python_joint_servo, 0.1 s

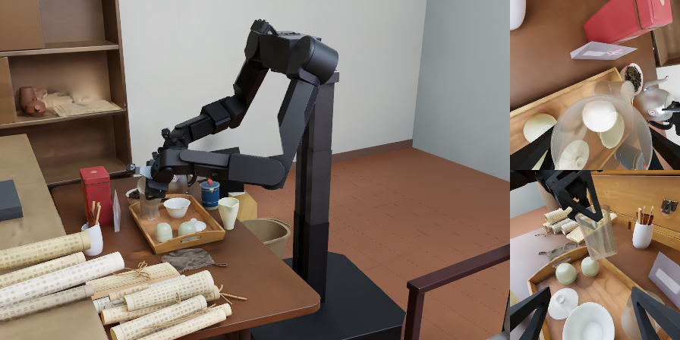R joints -13 34 30 -83 -39 40 13, 521 -118 194, 43 84 -32, 85 -50 -15, 84. L joints 27 -11 -29 77 61 10 -64, 610 32 188, 26 -67 -69, -22 -74 63, 76. Torso joints 60. Base. Camera 847 1666 838, -33 -88 -34, -94 35 0
right.servo_j([-0.227, 0.590, 0.528, -1.448, -0.686, 0.697, 0.226])
right.gripper.move(0.084)
left.servo_j([0.476, -0.193, -0.498, 1.338, 1.059, 0.180, -1.110])
left.gripper.move(0.076)
torso.move(0.060)
base.move(0.000, 0.000, 0.000)

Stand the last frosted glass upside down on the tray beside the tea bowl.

right.servo_j([-0.193, 0.593, 0.512, -1.448, -0.646, 0.770, 0.065])
right.gripper.move(0.085)
left.servo_j([0.397, -0.199, -0.420, 1.415, 1.135, 0.169, -1.134])
left.gripper.move(0.061)
